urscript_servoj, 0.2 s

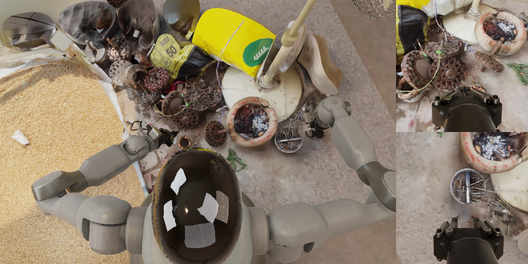R joints -8 23 -43 81 -16 -11 -69, 432 -489 223, 1 -10 -99, 100 9 0, 34. L joints 39 -40 34 -90 -44 19 2, 442 118 131, 47 -48 -74, -71 -70 0, 1. Camera -4 -2 1552, 31 2 -95, 5 -100 0
servoj([-0.1385, 0.3955, -0.7522, 1.4058, -0.2750, -0.1847, -1.2031]) # right
rq_move(166) # right
servoj([0.6879, -0.7025, 0.5988, -1.5769, -0.7602, 0.3271, 0.0316]) # left
rq_move(253) # left

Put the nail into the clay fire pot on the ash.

rq_move(163) # right
servoj([0.7003, -0.7403, 0.5796, -1.6195, -0.7244, 0.3668, 0.0200]) # left
rq_move(255) # left
